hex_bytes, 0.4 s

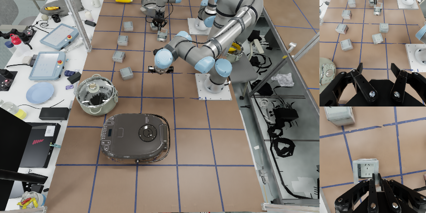R 42 947 1317, 0 100 0, -99 0 16, 15. L 40 777 672, 0 87 50, 100 0 1, 88. Camera 1033, 4 87 48, 100 -5 0

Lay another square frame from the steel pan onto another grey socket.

80380486480E7F2807FF7800800800800800800000
